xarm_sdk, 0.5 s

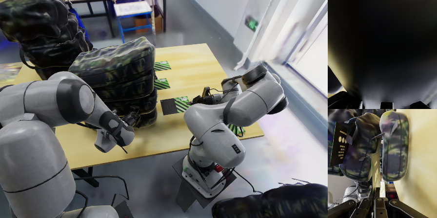R 362 -511 125, 43 90 0, 0 0 -100, 4. L 455 -198 208, 43 -88 -19, 23 -10 97, 24. Camera -136 54 1000, 50 -36 -79, -58 -81 0
right.set_servo_cartesian([361.7, -511.4, 124.8, -90.2, 0.1, -25.6])
right.set_gripper_position(36)
left.set_servo_cartesian([454.5, -198.0, 208.2, 101.2, 9.1, 27.5])
left.set_gripper_position(232)

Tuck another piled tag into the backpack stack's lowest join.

right.set_servo_cartesian([389.3, -461.5, 123.9, -90.2, 0.1, -25.6])
right.set_gripper_position(1)
left.set_servo_cartesian([456.2, -199.4, 207.0, 101.4, 8.7, 27.5])
left.set_gripper_position(1)
